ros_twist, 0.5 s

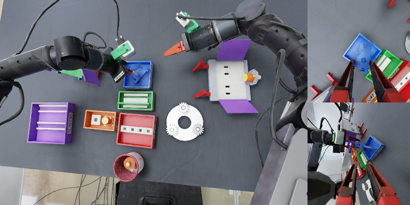R 520 -162 162, -15 90 -40, 34 -33 -88, 20. L 500 2 110, 16 -28 -95, -84 -54 2, 32. Camera 297 -210 676, 13 19 -97, 1 -98 -19

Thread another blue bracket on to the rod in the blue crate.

right_twist: {linear: {x: 0.002, y: -0.003, z: 0.000}, angular: {x: 0.00, y: 0.01, z: 0.00}}
right_gripper: {position: 0.021}
left_twist: {linear: {x: 0.001, y: -0.001, z: -0.012}, angular: {x: 0.00, y: 0.00, z: 0.00}}
left_gripper: {position: 0.000}
